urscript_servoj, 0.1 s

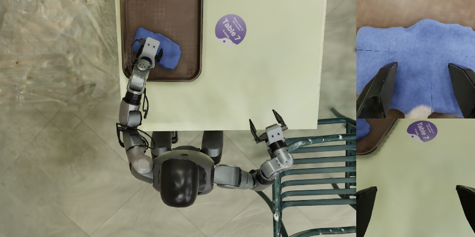R joints 10 -36 -67 -49 16 74 84, 173 -272 195, 73 36 -58, 39 -92 -7, 82. L joints -66 31 -25 34 -38 65 -5, 402 133 35, 49 -19 -85, -36 -93 0, 55. Camera 439 -4 1361, -23 3 -97, 2 -100 -3
servoj([0.1721, -0.6337, -1.1630, -0.8509, 0.2748, 1.2894, 1.4625]) # right
rq_move(0) # right
servoj([-1.1476, 0.5437, -0.4377, 0.5862, -0.6652, 1.1395, -0.0811]) # left
rq_move(84) # left

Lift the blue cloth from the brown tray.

servoj([-1.1332, 0.5317, -0.4369, 0.6024, -0.6584, 1.1200, -0.0790]) # left
rq_move(82) # left
